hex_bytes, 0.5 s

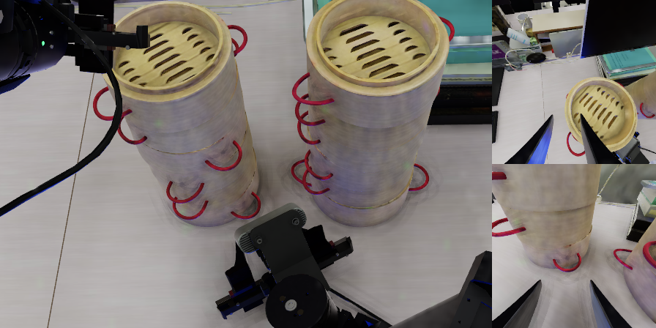R -47 698 308, -40 31 86, 90 -2 43, 56. L -182 392 382, 14 68 72, 98 0 -20, 35. Camera 725, -8 86 51, 100 9 0

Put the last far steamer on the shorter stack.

88B8026F08008008005E27C17FA7657FB8AB7F6339
